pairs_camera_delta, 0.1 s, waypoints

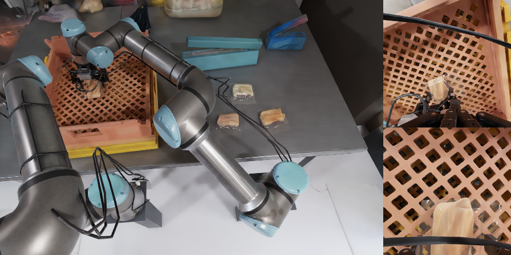R -450 -186 1012, -15 51 85, -97 10 -23, 87. L -530 -152 777, 15 -1 99, -97 -21 14, 0. Camera 942, -2 -48 -88

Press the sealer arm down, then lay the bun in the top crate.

R: position x=+24 y=-22 z=-35 rotation rx=+0.2 ry=+0.0 rz=-0.6 grip=+1 | L: position x=+0 y=+0 z=+0 rotation rx=-0.2 ry=+0.0 rz=-0.1 grip=+1
